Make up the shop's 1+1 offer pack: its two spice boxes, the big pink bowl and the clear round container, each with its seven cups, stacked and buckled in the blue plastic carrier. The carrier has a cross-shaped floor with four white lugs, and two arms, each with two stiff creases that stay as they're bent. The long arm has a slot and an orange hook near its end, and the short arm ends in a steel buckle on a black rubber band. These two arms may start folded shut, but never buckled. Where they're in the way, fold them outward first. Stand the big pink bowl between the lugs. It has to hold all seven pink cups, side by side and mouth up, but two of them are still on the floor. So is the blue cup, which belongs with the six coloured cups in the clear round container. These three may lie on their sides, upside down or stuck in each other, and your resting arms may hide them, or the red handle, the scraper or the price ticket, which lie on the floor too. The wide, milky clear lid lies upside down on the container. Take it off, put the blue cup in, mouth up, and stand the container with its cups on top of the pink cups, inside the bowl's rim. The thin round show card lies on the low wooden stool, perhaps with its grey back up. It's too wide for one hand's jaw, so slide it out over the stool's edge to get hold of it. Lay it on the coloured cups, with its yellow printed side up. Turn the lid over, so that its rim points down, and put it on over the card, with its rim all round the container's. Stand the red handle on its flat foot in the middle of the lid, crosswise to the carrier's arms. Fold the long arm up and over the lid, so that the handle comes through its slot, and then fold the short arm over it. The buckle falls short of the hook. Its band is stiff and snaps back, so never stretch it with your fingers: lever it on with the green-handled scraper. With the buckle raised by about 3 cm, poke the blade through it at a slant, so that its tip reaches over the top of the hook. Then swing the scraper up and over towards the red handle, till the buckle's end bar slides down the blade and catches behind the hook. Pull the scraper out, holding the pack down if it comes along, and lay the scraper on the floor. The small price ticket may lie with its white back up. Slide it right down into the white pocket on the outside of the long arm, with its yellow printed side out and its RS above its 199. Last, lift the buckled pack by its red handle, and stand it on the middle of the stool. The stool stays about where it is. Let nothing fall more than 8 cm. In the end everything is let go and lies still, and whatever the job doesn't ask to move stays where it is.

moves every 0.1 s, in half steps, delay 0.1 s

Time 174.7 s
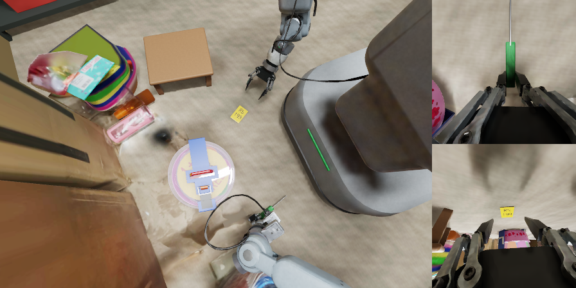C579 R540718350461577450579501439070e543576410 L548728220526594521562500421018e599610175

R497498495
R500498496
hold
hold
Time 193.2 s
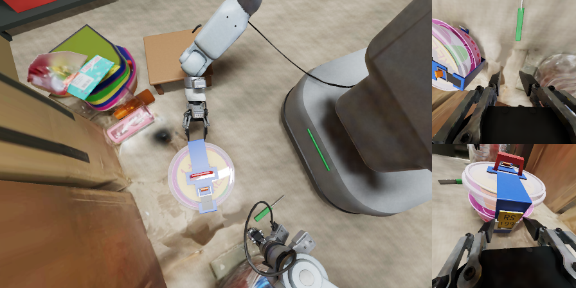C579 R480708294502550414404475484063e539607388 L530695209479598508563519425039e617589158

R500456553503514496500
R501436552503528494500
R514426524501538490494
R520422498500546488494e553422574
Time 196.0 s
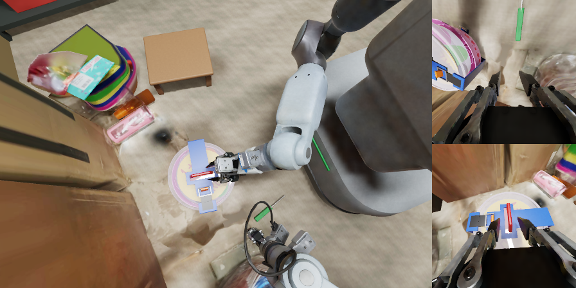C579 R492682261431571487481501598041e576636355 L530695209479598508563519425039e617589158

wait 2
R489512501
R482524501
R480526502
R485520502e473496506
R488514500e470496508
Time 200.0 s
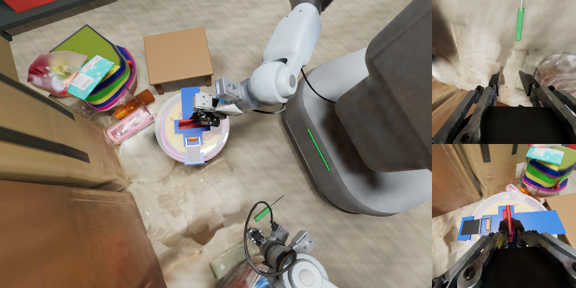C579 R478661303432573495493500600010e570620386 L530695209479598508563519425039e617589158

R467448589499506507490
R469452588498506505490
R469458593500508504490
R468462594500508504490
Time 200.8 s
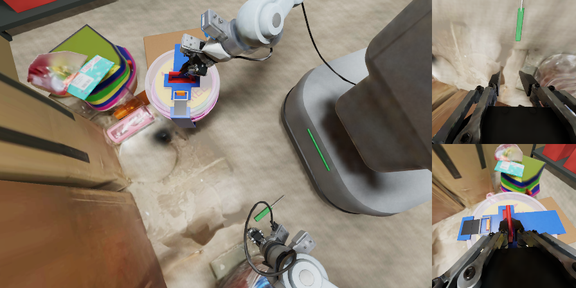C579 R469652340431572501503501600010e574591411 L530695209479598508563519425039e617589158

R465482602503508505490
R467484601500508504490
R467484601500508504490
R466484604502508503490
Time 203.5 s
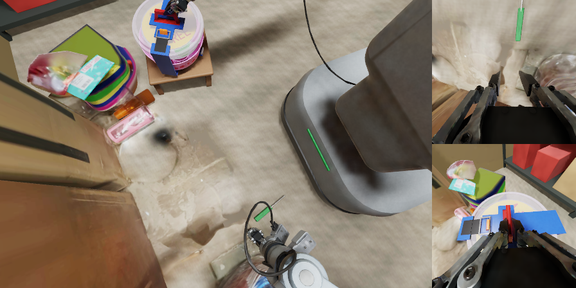C579 R455651393430570512517500599010e589574417 L530695209479598508563519425039e617589158

R504524500e487488505
R502520499e487486505
R504522500
R508522502
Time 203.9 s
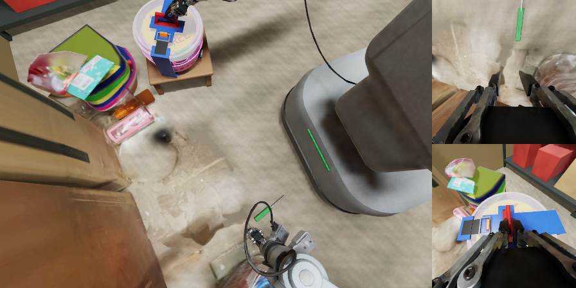C579 R455654393429570511517501599010e587573417 L530695209479598508563519425039e617589158

R505518502
R503518501
R503516501
R504514500500500496535
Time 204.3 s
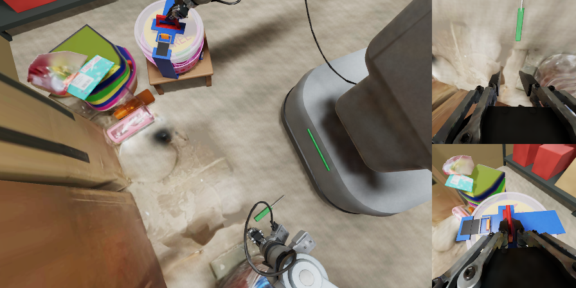C579 R455656393429570512517500599010e587573418 L530695209479598508563519425039e617589158

R506512499500500496536
R510514501500500496528
R515520503500500496510
R515520503
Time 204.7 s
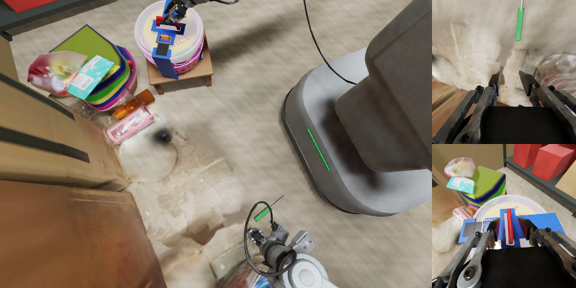C579 R453655393429569511516501599043e586573418 L530695209479598508563519425039e617589158

R515518503
R511512503
R505506502
R503504501
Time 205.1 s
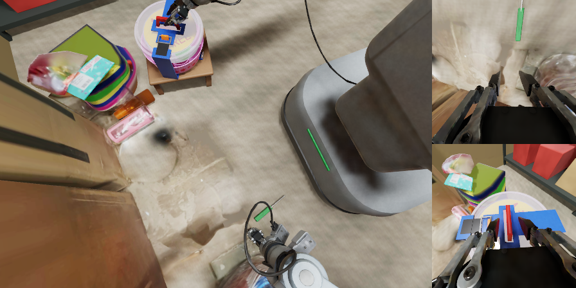C579 R455657393430570511516500599044e586573418 L530695209479598508563519425039e617589158

hold
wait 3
R521478497
R542458493
R549444489
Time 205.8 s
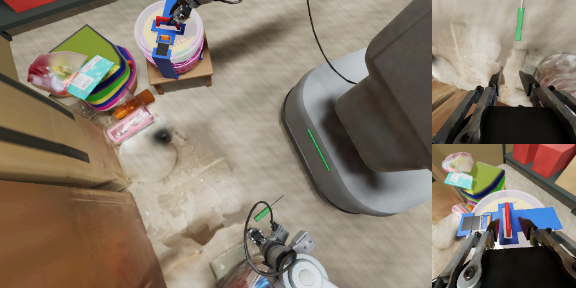C579 R458655393431571511517500599044e590572417 L530695209479598508563519425039e617589158

R546442488
R547442490
R546442488e553462493
R527462492e527468499
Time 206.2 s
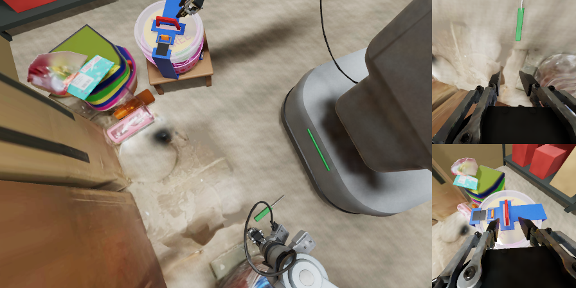C579 R469645391431571511517501599044e602570415 L530695209479598508563519425039e617589158

R507484496
hold
hold
hold
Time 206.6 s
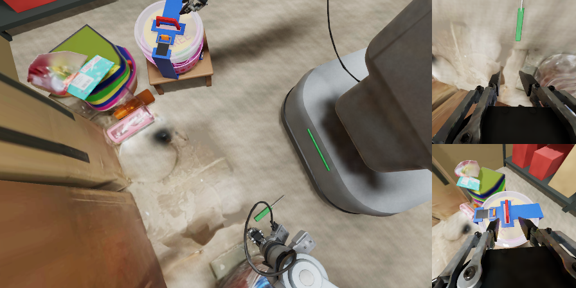C579 R471642390430571511516501599044e605567415 L530695209479598508563519425039e617589158

hold
hold
hold
hold
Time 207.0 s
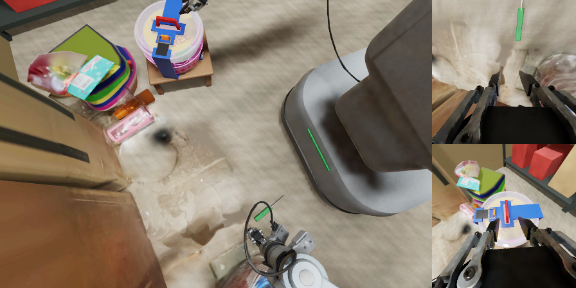C579 R471642390430571511516500599044e605567415 L530695209479598508563519425039e617589158

hold
hold
hold
hold
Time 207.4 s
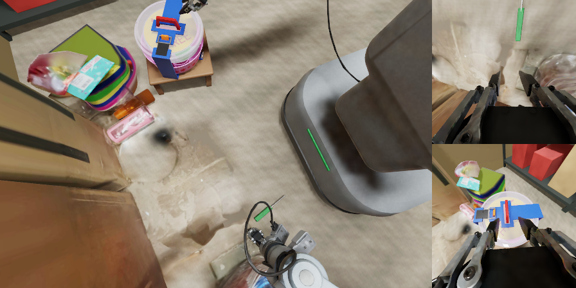C579 R471642390430571511516500599044e605567415 L530695209479598508563519425039e617589158

hold
hold
hold
hold
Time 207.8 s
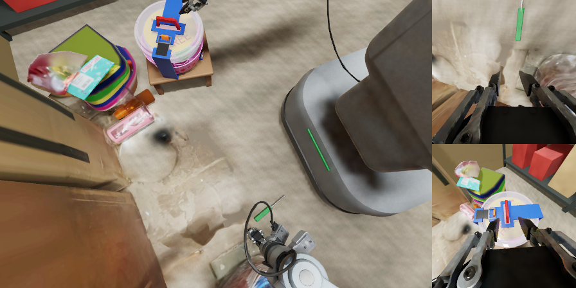C579 R471642390430571511516500599044e605567415 L530695209479598508563519425039e617589158

done
